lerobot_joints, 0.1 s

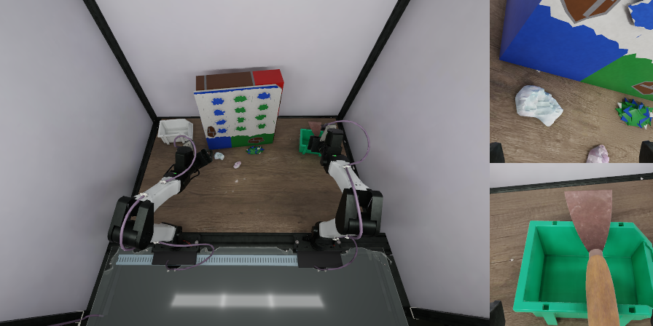R joints -5 81 51 0 1 1, 430 -347 192, 85 -10 -52, -12 -99 -1, 73. L joints -14 77 36 11 7 -40, 375 196 147, 80 -32 -50, 5 -80 60, 68. Camera -168 0 958, 52 1 -85, 0 -100 -1
{"right_j1.pos": -5.3, "right_j2.pos": 81.4, "right_j3.pos": 51.1, "right_j4.pos": -0.1, "right_j5.pos": 0.6, "right_j6.pos": 1.3, "right_grip.pos": 83, "left_j1.pos": -14.1, "left_j2.pos": 77.0, "left_j3.pos": 35.7, "left_j4.pos": 11.0, "left_j5.pos": 7.2, "left_j6.pos": -40.1, "left_grip.pos": 77}

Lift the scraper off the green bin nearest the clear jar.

{"right_j1.pos": -6.9, "right_j2.pos": 88.3, "right_j3.pos": 65.3, "right_j4.pos": -16.5, "right_j5.pos": -1.4, "right_j6.pos": -0.6, "right_grip.pos": 82, "left_j1.pos": -17.5, "left_j2.pos": 76.3, "left_j3.pos": 40.6, "left_j4.pos": 6.3, "left_j5.pos": 12.7, "left_j6.pos": -54.4, "left_grip.pos": 71}
